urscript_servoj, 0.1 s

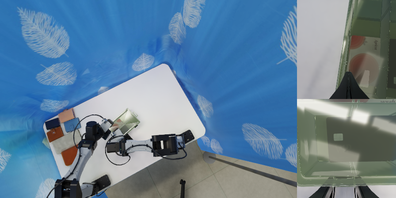R joints 67 109 69 -41 12 51, 174 14 30, 25 5 -97, 26 -96 2, 27. L joints -32 96 50 -12 19 29, 301 61 61, 26 -54 -80, -91 -41 -2, 0. Camera 106 -144 1192, 20 -9 -97, -46 -89 -1
servoj([1.1730, 1.9046, 1.2010, -0.7224, 0.2089, 0.8893]) # right
rq_move(186) # right
servoj([-0.5534, 1.6802, 0.8806, -0.2075, 0.3308, 0.5118]) # left
rq_move(255) # left

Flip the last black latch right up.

servoj([1.1591, 1.9197, 1.2244, -0.7574, 0.1491, 0.8750]) # right
rq_move(192) # right
servoj([-0.5534, 1.6963, 0.8526, -0.2256, 0.3214, 0.5173]) # left
